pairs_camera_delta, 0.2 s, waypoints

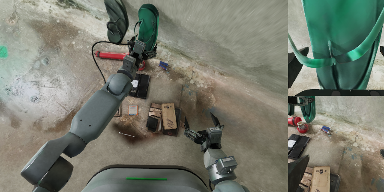R 212 72 664, -11 -74 67, 99 -13 1, 101. L 15 -273 805, 38 -79 49, 91 42 -3, 101. Camera 908, -2 -11 -99

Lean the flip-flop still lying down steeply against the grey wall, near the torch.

L: position x=-1 y=+0 z=+1 rotation rx=-0.1 ry=-0.1 rz=+0.0 grip=+1
